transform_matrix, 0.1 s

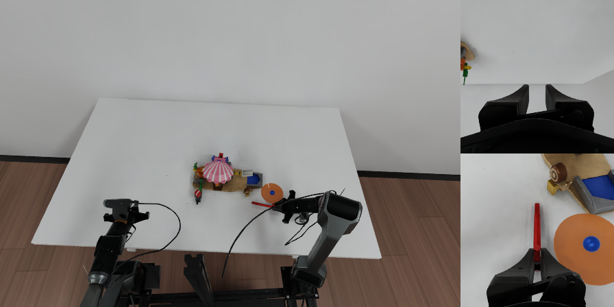R 278 -238 33, 23 68 -70, 95 -33 0, 6. L 216 314 175, 80 7 -59, -7 100 2, 20. Camera -156 -22 1053, 57 -2 -82, 1 -100 3
right matrix: 0.226 0.946 0.234 0.278 0.659 -0.326 0.678 -0.238 0.717 0.001 -0.697 0.033; gripper: 0.006
left matrix: -0.589 -0.072 0.805 0.216 -0.023 0.997 0.073 0.314 -0.808 0.025 -0.589 0.175; gripper: 0.020

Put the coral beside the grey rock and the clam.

right matrix: 0.164 0.958 0.235 0.281 0.692 -0.282 0.665 -0.236 0.703 0.054 -0.709 0.061; gripper: 0.001
left matrix: -0.589 -0.073 0.805 0.216 -0.023 0.997 0.073 0.314 -0.808 0.024 -0.589 0.175; gripper: 0.021
